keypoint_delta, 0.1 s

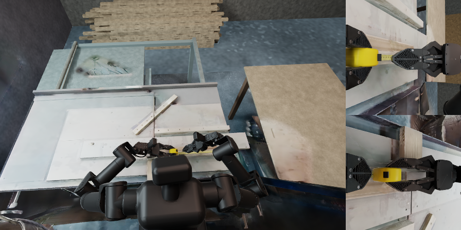R 79 1143 480, -72 69 -4, -6 0 100, 0. L 7 1166 473, 92 40 6, 6 0 -100, 32. Camera 1248, 0 84 55, 100 0 0

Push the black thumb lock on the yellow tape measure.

R505500500500500499500500499 L500500500498500532502500468
